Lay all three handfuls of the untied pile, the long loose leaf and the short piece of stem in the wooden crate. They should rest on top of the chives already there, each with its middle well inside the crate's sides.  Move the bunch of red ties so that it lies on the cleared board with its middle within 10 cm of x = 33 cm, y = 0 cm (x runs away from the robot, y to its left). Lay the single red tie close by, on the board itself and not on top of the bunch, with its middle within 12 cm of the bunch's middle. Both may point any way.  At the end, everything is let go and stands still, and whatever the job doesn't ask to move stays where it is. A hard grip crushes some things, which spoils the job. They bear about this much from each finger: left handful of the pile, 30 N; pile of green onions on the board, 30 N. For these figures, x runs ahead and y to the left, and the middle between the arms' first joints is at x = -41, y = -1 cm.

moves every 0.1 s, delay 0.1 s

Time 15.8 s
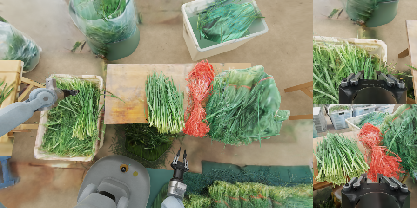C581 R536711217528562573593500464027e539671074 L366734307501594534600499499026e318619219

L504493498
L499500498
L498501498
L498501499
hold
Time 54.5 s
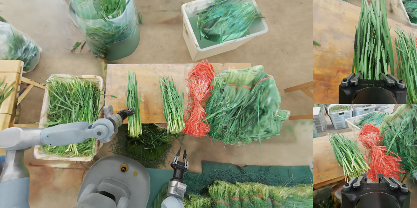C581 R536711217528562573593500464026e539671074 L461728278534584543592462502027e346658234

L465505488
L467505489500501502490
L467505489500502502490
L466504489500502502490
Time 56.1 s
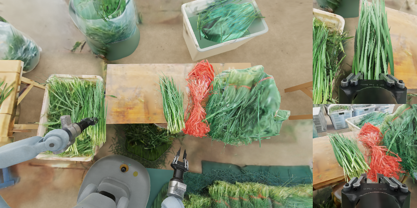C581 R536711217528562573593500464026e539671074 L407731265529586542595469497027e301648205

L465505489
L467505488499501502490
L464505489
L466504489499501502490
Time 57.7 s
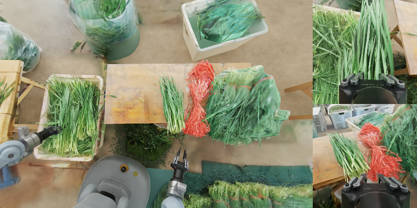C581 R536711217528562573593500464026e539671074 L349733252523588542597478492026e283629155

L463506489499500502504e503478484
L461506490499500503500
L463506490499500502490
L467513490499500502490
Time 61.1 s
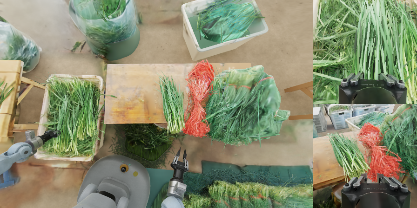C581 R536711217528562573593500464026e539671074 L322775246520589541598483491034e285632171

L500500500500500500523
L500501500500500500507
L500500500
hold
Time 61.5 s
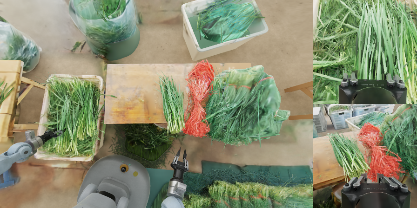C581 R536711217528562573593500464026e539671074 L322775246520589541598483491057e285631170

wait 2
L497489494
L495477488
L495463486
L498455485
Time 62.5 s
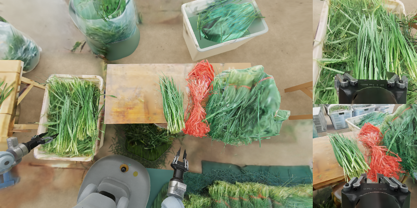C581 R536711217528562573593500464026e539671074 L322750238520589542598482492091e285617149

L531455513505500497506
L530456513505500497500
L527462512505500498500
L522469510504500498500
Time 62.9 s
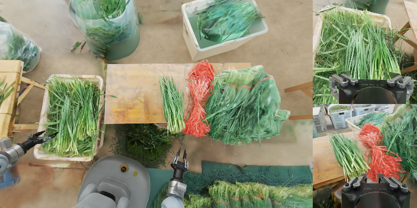C581 R536711217528562573593500464026e539671074 L333731243523585548597478492101e287614140

L513483505
L504494503
hold
hold
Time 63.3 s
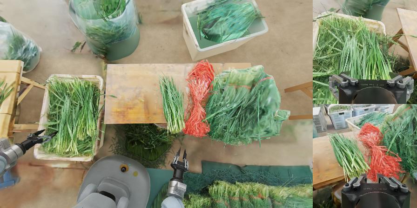C581 R536711217528562573593500464026e539671074 L337727245524583550597477491101e287614139

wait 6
L501500502e499501502
L505502507e497505508
L511504515501500498500e495510516
L517506524502501496500e493515524
L521508532502500495500e492520532
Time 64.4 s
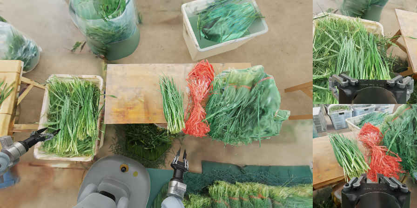C581 R536711217528562573593500464026e539671074 L342728250527582550596474490101e286618145

L528510537502500494500e493524540
L536510542503501493500e496527546
L543511545503500493500e499531552
L551511547503500493500e504534557
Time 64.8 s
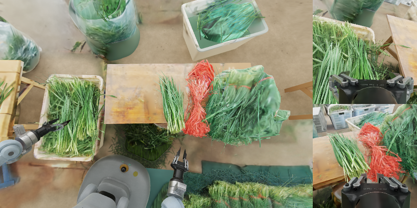C581 R536711217528562573593500464026e539671074 L357733266535578553593466489101e285629164

L561511547502500492500e511537561
L568511547501500491500e518538563
L576510544501500491500e526537564
L582509540500500491500e534537564
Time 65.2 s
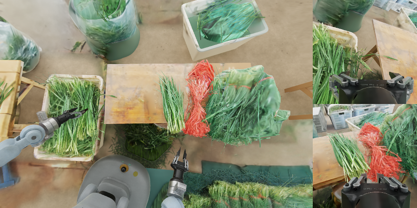C581 R536711217528562573593500464026e539671074 L386737284545572554588454488101e292644189

L590507534499500491500e542535562
L594504528499500491500e549533558
L599501521498500492500e556530554
L599500513497500492500e561526548
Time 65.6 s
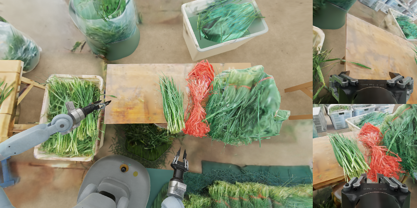C581 R536711217528562573593500464026e539671074 L426740295554567551582443489101e311658213

L600496505497500492500e564522542
L596496497496500494500e566518535
L593495489496501495500e567515528
L588492484496501495500e565511522
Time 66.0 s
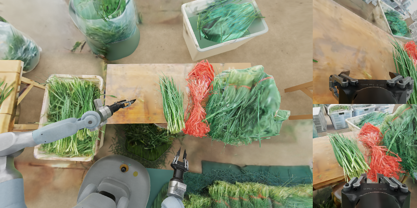C581 R536711217528562573593500464026e539671074 L468738292561564547575435491101e338666228

L581491480496500496500e562508516
L572491477496500497500e558506511
L563492476496501497500e551504506
L552493479497500498500e543502503
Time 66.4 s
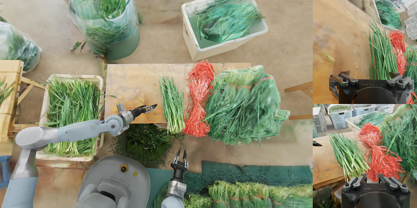C581 R536711217528562573593500464026e539671074 L499734281565564541572430494101e361669234

L540494482497500499500e535501501
L529495486e525500500
L515497495e513500500
L505500499e505500500
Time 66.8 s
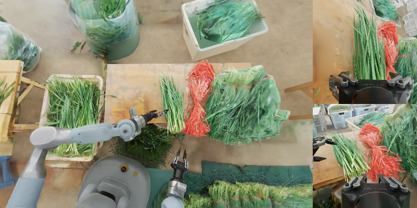C581 R536711217528562573593500464026e539671074 L512732275566564539571430496101e372670234

L499501502
L498501503
L498501502
L498501502
L498501502
L499501501
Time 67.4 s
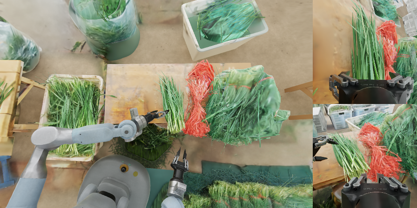C581 R536711217528562573593500464026e539671074 L512732275566564539571429496101e375670234

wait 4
L508508505499500503500
L517516509499500506500
L522519512500500506500
L520521514500500505500
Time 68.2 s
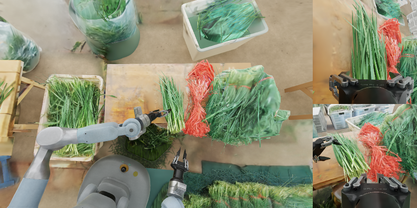C581 R536711217528562573593500464026e539671074 L517736277563568539574433497101e381670233

L516521515
L514519514
L512519511e519511490
L511518509e519511490
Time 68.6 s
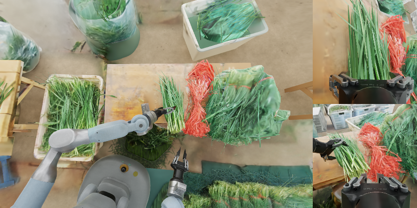C581 R536711217528562573593500464026e539671074 L524744283560570539577436496101e392671230

L507510504499499499460
L501503502500499500460
L500500501500500500460
L499501500500500500460
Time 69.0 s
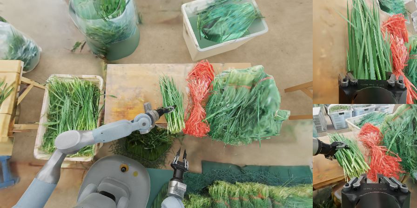C581 R536711217528562573593500464026e539671074 L526746283560569539576435497068e396673228

L499502501500500500460
L499502501500500500460
L499501501500500500460
hold
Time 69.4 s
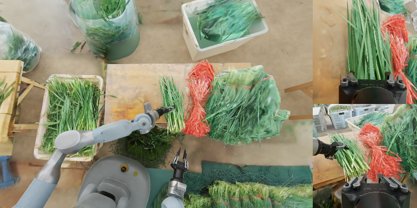C581 R536711217528562573593500464026e539671074 L526747283561569539576435497067e395673229

hold
L497498500
L494495499
L493493499
L493493500500500500460
L492492500500500500460
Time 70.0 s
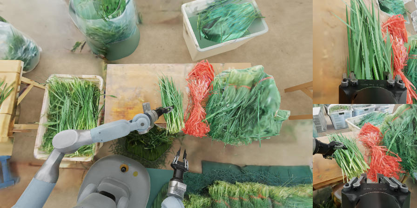C581 R536711217528562573593500464026e539671074 L524745283561569539576435496060e393673230

L492490500500499500460
L493479501500499500460
L494468501500500500460
L494453503501500499460
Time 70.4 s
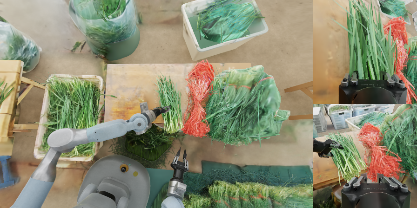C581 R536711217528562573593500464026e539671074 L519739284559571539577436498041e388669232

L494445501501501499460
L493441500501501498460
L492443500501501498460
L493452499e487489505
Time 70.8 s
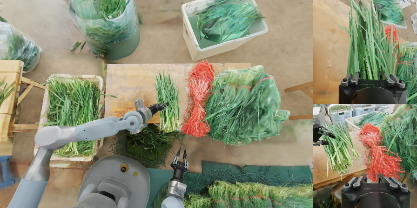C581 R536711217528562573593500464026e539671074 L514720285559571540577437498041e382663235

L496458499e491494503
L501475497
L503488498
L503495497
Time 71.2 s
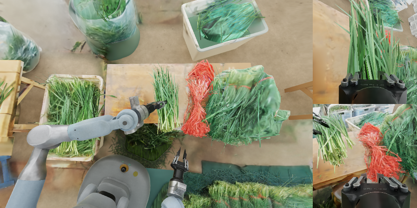C581 R536711217528562573593500464026e539671074 L512711286559570540577436497041e379660236

L503495497
L503495497
L503495497
L502496499
L502497499
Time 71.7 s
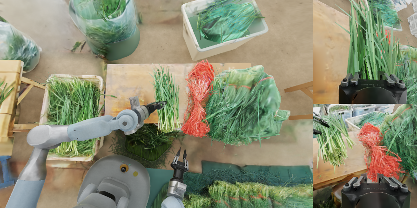C581 R536711217528562573593500464026e539671074 L513710285560570540577436497041e379660236

L501498499
hold
hold
hold
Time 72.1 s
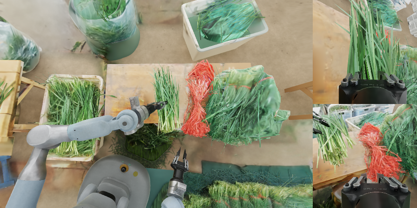C581 R536711217528562573593500464026e539671074 L513709285560569539576436497041e377660237

hold
L498500503e498500500
L490500511501500500490e492500501
L477501523504499500490e482499502
L463503535506497501490e471499502
L452506540508498502490e464499501
L442506544509498502490e456499499
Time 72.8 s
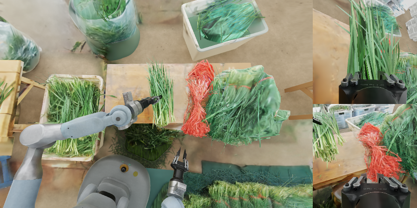C581 R536711217528562573593500464026e539671074 L500709298560566546576436493040e367659237

L429509547509498503490e448498496
L419510545510498504490e443496492
L409510542510498505490e438495486
L402512535509499506490e435493480
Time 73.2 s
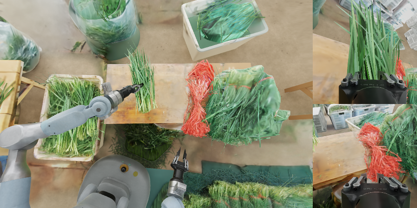C581 R536711217528562573593500464026e539671074 L468711318555560557579441486040e345657233

L395513528509499507490e433491474
L389514518508500508490e433489467
L385515507506500509490e434487459
L383516497504500509490e437485453
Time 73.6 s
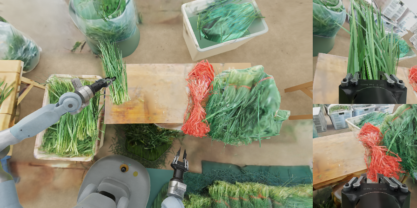C581 R536711217528562573593500464026e539671074 L422714327549558565585452479040e318653220

L385517484503500510490e441483446
L386519473501500510490e447481441
L392519461499501509490e453480436
L395518452497500509490e460479432
